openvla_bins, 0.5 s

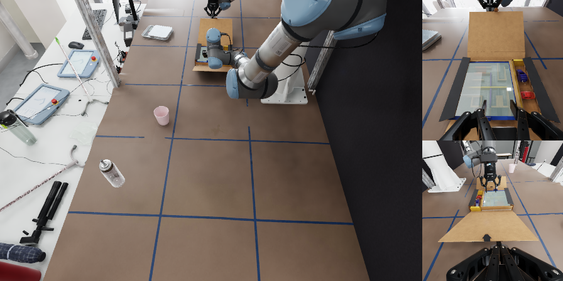R 10 -848 1707, -3 97 24, -100 -5 4, 0. L 19 -533 1565, 3 4 100, 100 4 -3, 60. Camera 1020, -1 -57 -82

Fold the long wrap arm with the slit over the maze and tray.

127 129 108 128 128 128 0 128 128 128 128 128 128 174
